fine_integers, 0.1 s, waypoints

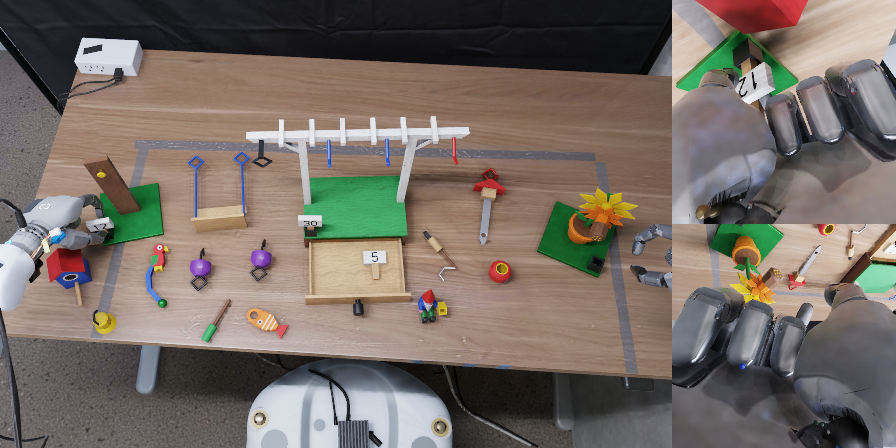R 399 -424 280, 12 52 -85, -95 30 4, 20, tips -45 -151 233, -41 -176 233, -20 -146 137, 1 -146 132, 19 -154 122. L 517 529 59, 17 -23 -96, 94 33 9, 30, tips -35 150 232, -34 188 233, -8 146 136, 12 148 131, 31 153 121. Camera 26 25 1133, 43 2 -90, 5 -100 0
39938,-42351,28048,-15722,21620,5035,2025,-4461,-15091,23323,-4117,-17626,23301,-2034,-14567,13707,64,-14623,13162,1946,-15369,12200,51707,52875,5941,16663,23267,-1251,2988,-3474,14980,23250,-3351,18772,23333,-783,14611,13617,1242,14786,13053,3100,15346,12071

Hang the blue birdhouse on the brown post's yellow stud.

39904,-42308,28085,-15725,21614,5018,2185,-4434,-15162,23294,-4083,-17528,23263,-2033,-14567,13707,64,-14623,13162,1946,-15369,12200,50073,54651,11703,16721,23231,-1371,6663,-4195,13432,23526,-4137,20866,23598,-787,14618,13608,1246,14780,13060,3100,15346,12071
